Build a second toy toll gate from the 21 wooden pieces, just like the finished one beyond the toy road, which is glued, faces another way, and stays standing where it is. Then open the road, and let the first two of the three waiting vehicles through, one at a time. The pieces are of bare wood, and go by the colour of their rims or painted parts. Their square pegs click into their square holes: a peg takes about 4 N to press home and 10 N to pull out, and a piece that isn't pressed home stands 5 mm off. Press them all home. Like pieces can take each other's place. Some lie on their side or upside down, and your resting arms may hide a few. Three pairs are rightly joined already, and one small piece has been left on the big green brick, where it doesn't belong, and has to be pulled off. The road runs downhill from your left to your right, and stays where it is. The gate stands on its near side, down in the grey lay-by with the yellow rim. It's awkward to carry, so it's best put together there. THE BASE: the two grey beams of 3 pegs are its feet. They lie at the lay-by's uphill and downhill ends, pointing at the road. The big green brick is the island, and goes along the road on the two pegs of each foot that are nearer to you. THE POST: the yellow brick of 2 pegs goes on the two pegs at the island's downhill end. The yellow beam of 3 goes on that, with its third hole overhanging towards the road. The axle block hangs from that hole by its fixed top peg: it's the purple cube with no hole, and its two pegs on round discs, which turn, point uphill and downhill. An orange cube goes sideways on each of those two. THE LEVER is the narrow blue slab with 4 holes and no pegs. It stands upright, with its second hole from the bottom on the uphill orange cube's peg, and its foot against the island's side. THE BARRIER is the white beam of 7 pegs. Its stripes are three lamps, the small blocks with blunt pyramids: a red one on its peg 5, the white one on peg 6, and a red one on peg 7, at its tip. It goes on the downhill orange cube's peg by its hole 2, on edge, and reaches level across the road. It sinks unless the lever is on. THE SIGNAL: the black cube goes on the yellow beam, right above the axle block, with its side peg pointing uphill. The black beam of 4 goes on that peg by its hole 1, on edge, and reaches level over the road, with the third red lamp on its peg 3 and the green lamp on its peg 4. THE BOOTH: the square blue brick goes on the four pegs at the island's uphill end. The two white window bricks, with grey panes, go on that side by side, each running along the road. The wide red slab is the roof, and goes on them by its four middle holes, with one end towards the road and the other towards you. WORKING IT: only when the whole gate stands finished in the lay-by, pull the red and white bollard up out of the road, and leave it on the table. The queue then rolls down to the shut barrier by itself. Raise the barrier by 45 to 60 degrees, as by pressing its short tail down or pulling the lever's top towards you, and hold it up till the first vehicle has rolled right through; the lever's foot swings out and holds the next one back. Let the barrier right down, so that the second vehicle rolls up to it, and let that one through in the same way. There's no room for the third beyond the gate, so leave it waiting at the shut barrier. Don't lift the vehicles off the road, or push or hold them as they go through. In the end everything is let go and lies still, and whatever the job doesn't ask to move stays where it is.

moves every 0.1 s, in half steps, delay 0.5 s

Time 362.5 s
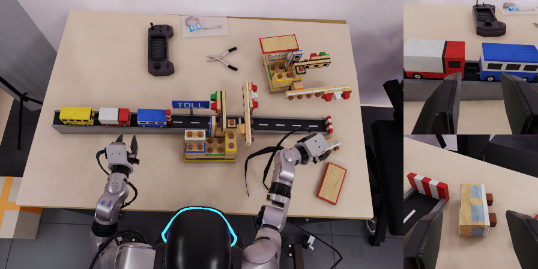C570 R600732327585535539542500409055e547712266 L442710327503526597600500497035e430715244

R508512502
R508512502
R508512502
R506508501
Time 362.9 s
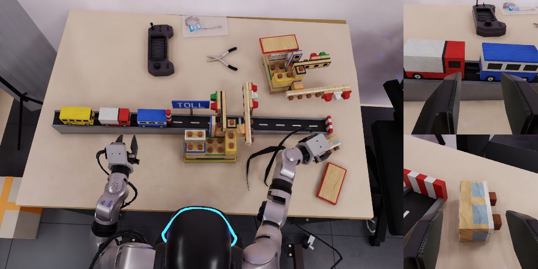C570 R602735328585535539541500409055e548709269 L442710327503526597600500497035e430715244

R503508499
R500504500500500500460
R499500502500500500460
R499500502500500500460
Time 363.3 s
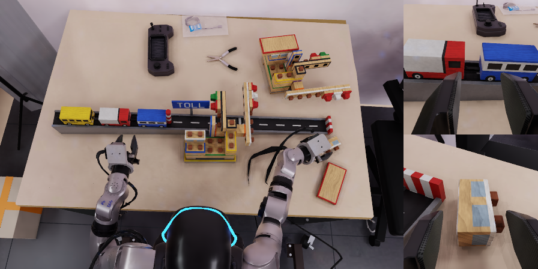C570 R604737329585535539541501409055e548706271 L442710327503526597600500497035e430715244

R499498502500500500469
R499498502500500500469
R499498502500500500469
hold
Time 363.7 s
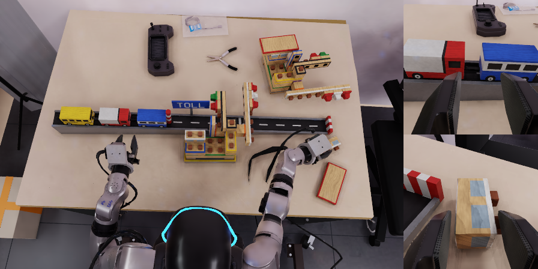C570 R604738329585535538541500409031e548703273 L442710327503526597600500497035e430715244

hold
hold
hold
R487474495502504501490
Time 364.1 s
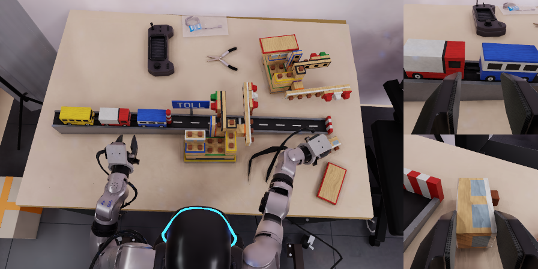C570 R604738329585535538541500409032e548705272 L442710327503526597600500497035e430715244

R476448486500506500490
R450450478502510501490
R431464476503514502490
R434488471502516501490
R439494465502518501490
R435498460500520500490
R439500462501518498490
R445502464499518497490
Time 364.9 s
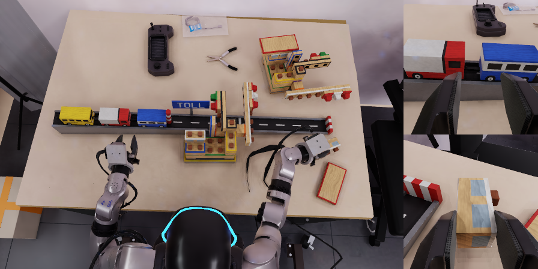C570 R597732325587536533535500406032e545712267 L442710327503526597600500497035e430715244

R450506467499516497490
R454510471499514497490
R464508475499510497490e457508491
R476506482500508500490e462506494
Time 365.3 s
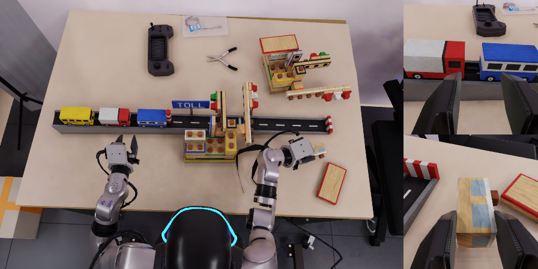C570 R585731319590537523525501403032e539716264 L442710327503526597600500497035e430715244

R487512486498506499490
R497514489
R490520494
R490522494
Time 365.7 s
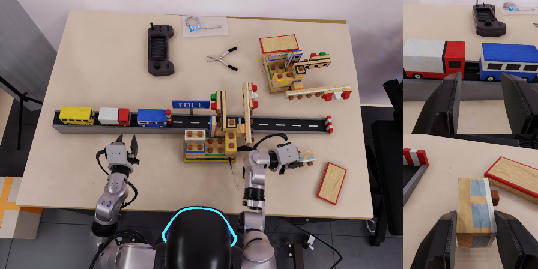C570 R577732315592536516516501401032e533718263 L442710327503526597600500497035e430715244

R490522494497502501490e485500498
R490518497e489500498 Le500500500
R493516496
R495514497
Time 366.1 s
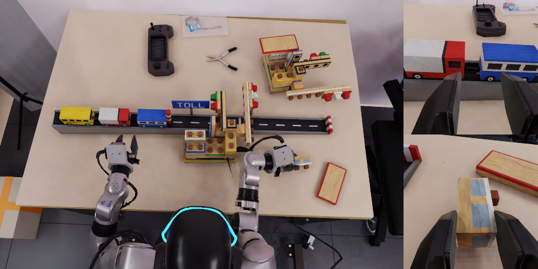C570 R575734313593535513513501401032e529719262 L442710327503526597600500497035e430715244

R492512498
R492510498
R494508499
R494508499
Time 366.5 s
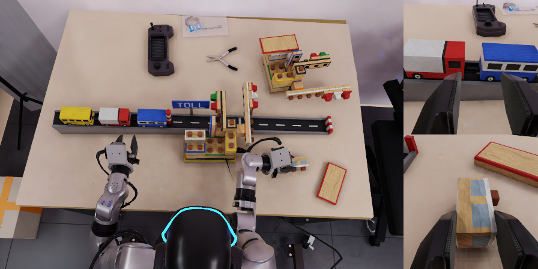C570 R575736312593536511512501401032e527719262 L442710327503526597600500497035e430715244

R494506499
R494506499
R497504498
hold
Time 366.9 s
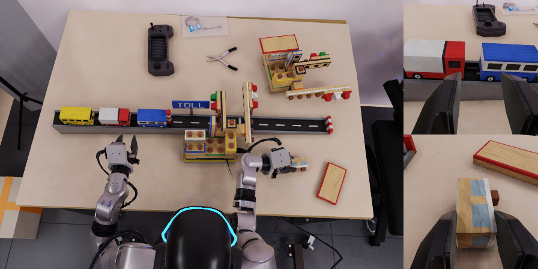C570 R574737312593536511511501401032e528719262 L442710327503526597600500497035e430715244

hold
hold
hold
R500500500500500500521
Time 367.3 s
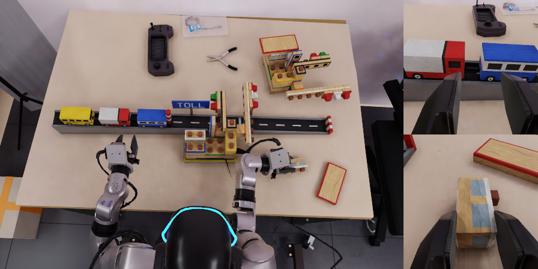C570 R574738312593536511512500401032e527719262 L442710327503526597600500497035e430715244

R500500500500500500521
R499500502500500500517
hold
hold
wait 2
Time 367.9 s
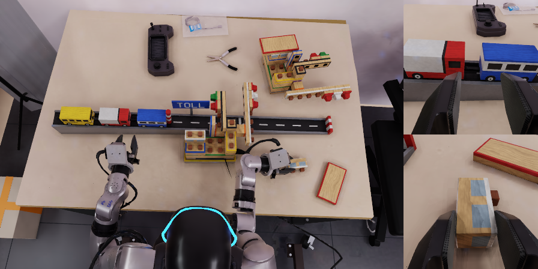C570 R574738312593536512512500401049e527719262 L442710327503526597600500497035e430715244

hold
hold
hold
hold
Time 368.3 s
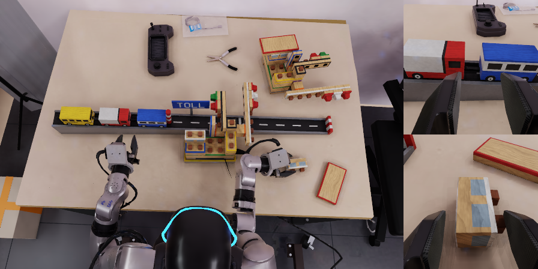C570 R574738312593536512513500401051e527719262 L442710327503526597600500497035e430715244

R503470499500498500500
R504440500498496499500
R516428504496484495531
R528436507492474491531
R534452508488466489517
R535464511488464489500e529508482
R534474513488464489500e532508481
R538474510486466488500
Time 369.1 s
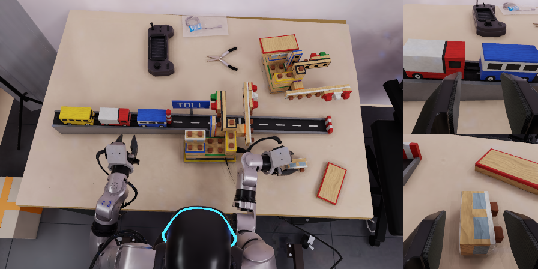C570 R575730313593535514515499401064e529719261 L442710327503526597600500497035e430715244

R543474506487466486500
R536478509488464489500
R517496503489462498500
R498512496492460507500
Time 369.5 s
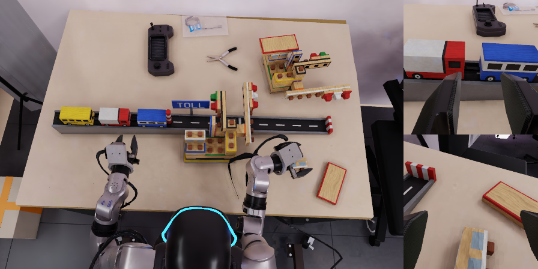C570 R580722315590529533536492407081e535721258 L442710327503526597600500497035e430715244

R487522490492460514500
R489518487495462513500
R489516487495462513500
R491516488495462513500
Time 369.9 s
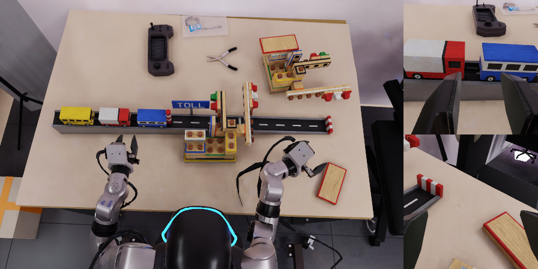C570 R588718317584524549553481418081e543721254 L442710327503526597600500497035e430715244

R492516486495462513500
R492518486495462513500
R491516483495462513500
R492512486497464514500
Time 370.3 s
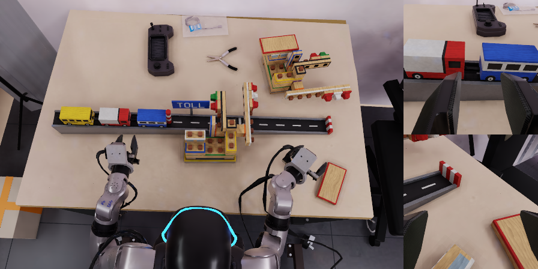C570 R585722315568532566573481434081e549721246 L442710327503526597600500497035e430715244

R493512484497464514500
R495512485497464512500
R498514483496464511500
R497512485497466512500
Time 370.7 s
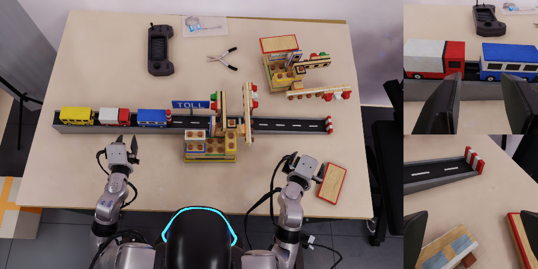C570 R582726313547540579588484456081e555719238 L442710327503526597600500497035e430715244

R504504489499480509500
R507502488499482509500
R507502488499482506500
R511504485497480505500
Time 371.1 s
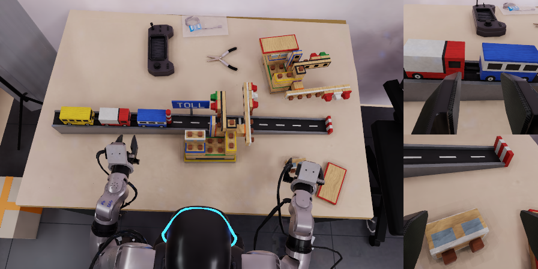C570 R579730311523546586597490479081e560715231 L442710327503526597600500497035e430715244

R508504486499480506500
R508506486496480507500
R508506486496480507500
R511500488498488503500
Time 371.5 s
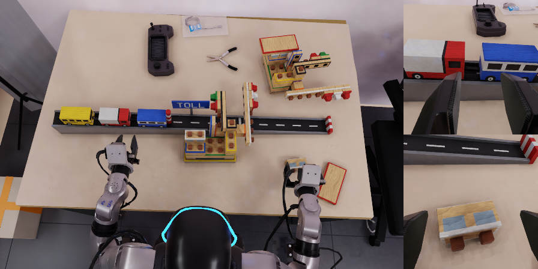C570 R577732310507549587600495495081e563712228 L442710327503526597600500497035e430715244

R515498490
R516494493
R517492494
R517492494
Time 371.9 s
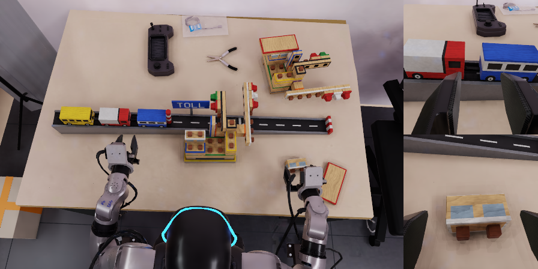C570 R575734309491551586599500511081e565709227 L442710327503526597600500497035e430715244

R519492495
R515490497
R510494499
R505496499
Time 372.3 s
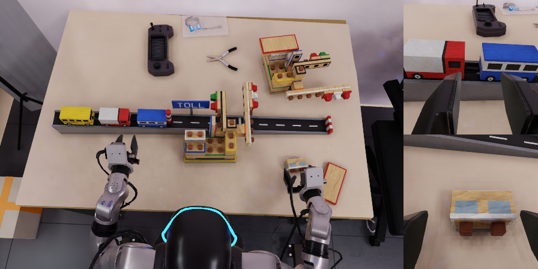C570 R575735309487551585599501514081e566708227 L442710327503526597600500497035e430715244

hold
hold
hold
hold
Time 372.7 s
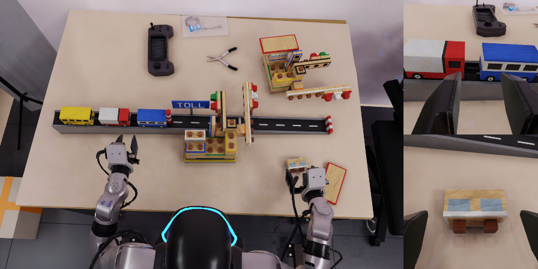C570 R577734308489551585599500512081e566708227 L442710327503526597600500497035e430715244

R497516510
R496526519
R495532525
R496530516
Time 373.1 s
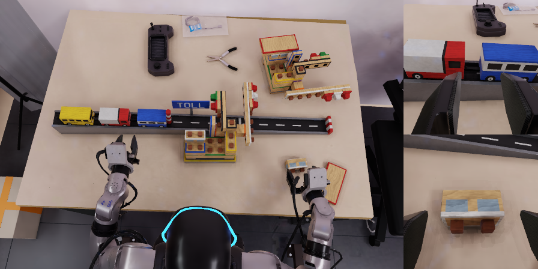C570 R577733308489551586599500512081e566708227 L442710327503526597600500497035e430715244

R496526511
R496522511
R496518511
R496518511
R495514509
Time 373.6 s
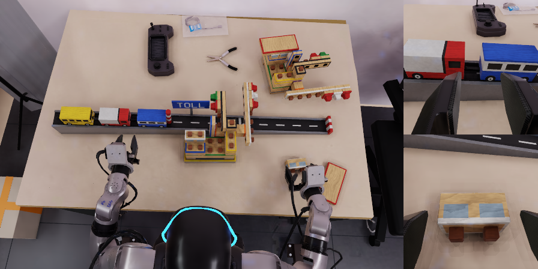C570 R577737311489550586599501512081e565710230 L442710327503526597600500497035e430715244

R494514510
R492514509
R493510508
R495506504
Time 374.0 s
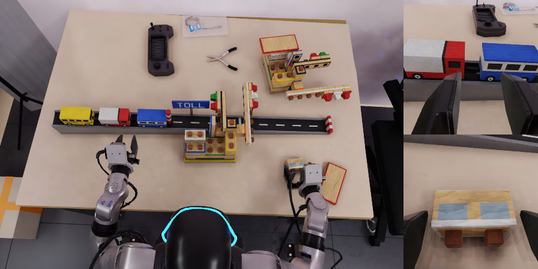C570 R577740313490551586599501511081e565711232 L442710327503526597600500497035e430715244

R494502503500498500460
R494500503501498498460
R494500503501498498460
R494500503500498500460
